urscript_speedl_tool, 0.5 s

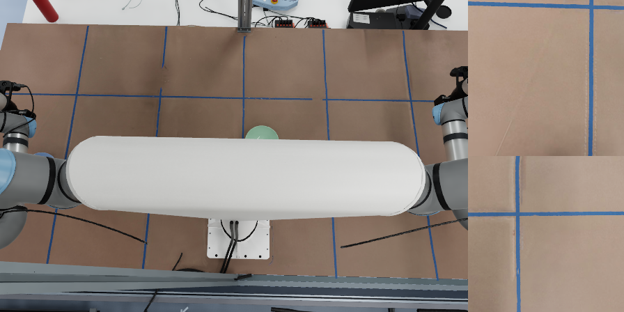R 885 1439 685, 9 100 0, 99 -9 -4, 88. L -871 1439 625, 4 100 -2, 100 -4 -6, 87. Camera 1626, 0 95 32, 100 0 0

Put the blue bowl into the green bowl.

speedl(in_tool([0.000, 0.000, 0.000, 0.00, 0.00, 0.00]), a=5) # right
rq_move(0) # right
speedl(in_tool([-0.236, -0.045, 0.070, -0.22, 0.04, -0.05]), a=5) # left
rq_move(2) # left
